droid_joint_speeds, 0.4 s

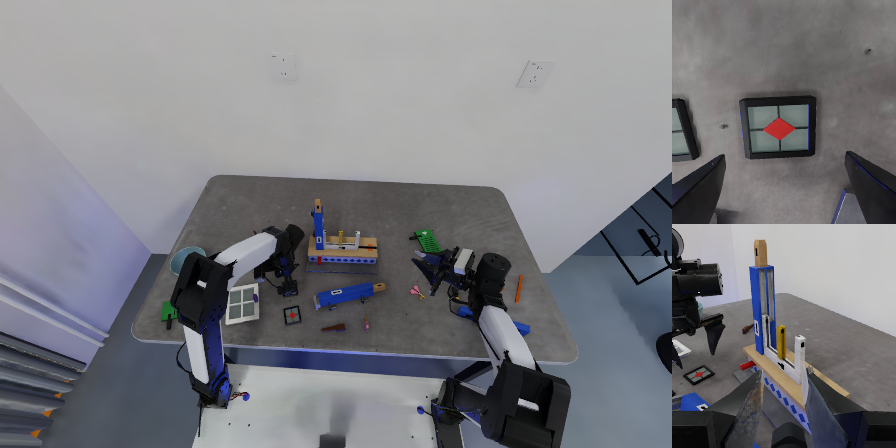R joints -14 70 37 17 -70 -15, 324 -214 242, 54 83 -13, 84 -55 -4, 24. L joints -23 108 78 -56 0 -126, 331 163 53, 2 -2 -100, 97 23 2, 75. Camera -105 -5 890, 64 3 -77, 5 -100 1

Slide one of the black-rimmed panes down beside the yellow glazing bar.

[0.00, 0.00, 0.00, 0.00, 0.00, 0.00, 0.73, 0.00, 0.01, 0.02, -0.02, 0.01, 0.00, 0.14]
